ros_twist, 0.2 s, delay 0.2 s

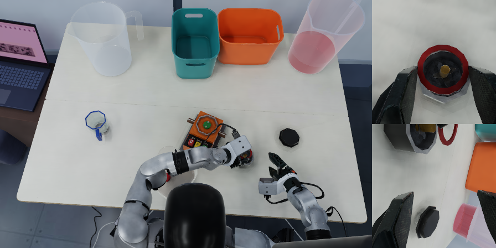R 260 -254 105, 77 33 -55, 50 22 84, 59. L 295 -170 80, 34 -68 -64, -89 -45 1, 46. Camera -16 21 990, 41 1 -91, 5 -100 1

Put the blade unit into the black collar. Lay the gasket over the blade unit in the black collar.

right_twist: {linear: {x: -0.001, y: -0.001, z: 0.002}, angular: {x: 0.00, y: 0.00, z: 0.00}}
right_gripper: {position: 0.060}
left_twist: {linear: {x: 0.001, y: 0.000, z: -0.015}, angular: {x: 0.00, y: 0.00, z: 0.00}}
left_gripper: {position: 0.031}
